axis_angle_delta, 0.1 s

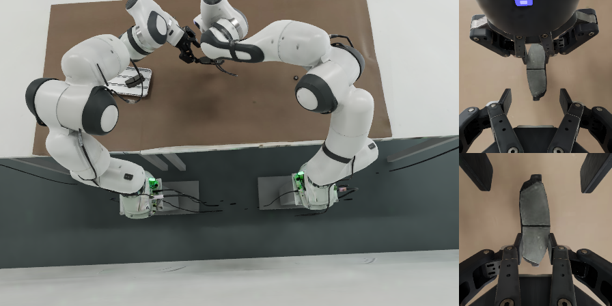R 513 23 95, -2 4 -100, 100 -9 -2, 34. L 521 94 129, -4 -53 -85, -99 11 -2, 71. Camera -177 -17 1162, 24 0 -97, -5 -100 -1

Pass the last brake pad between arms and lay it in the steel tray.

right position: 0.9 -0.1 -0.1; rotation: -0.84 -0.26 -0.47 2.4; gripper: 0.0
left position: 0.6 -1.1 -2.5; rotation: 0.85 0.52 0.01 2.4; gripper: 7.1
